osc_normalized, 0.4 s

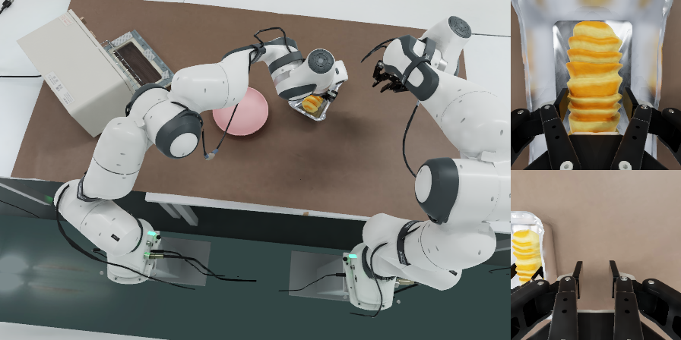R 546 -368 140, 10 24 -97, -38 -89 -26, 31. L 556 -177 33, 28 -13 -95, -40 -92 0, 67. Camera -145 -10 1166, 32 2 -95, 10 -99 1

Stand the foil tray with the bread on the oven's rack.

[0.000, 0.000, 0.000, 0.000, 0.000, 0.000, 0.32, -0.056, 0.026, 0.391, 0.064, -0.046, -0.152, 0.29]
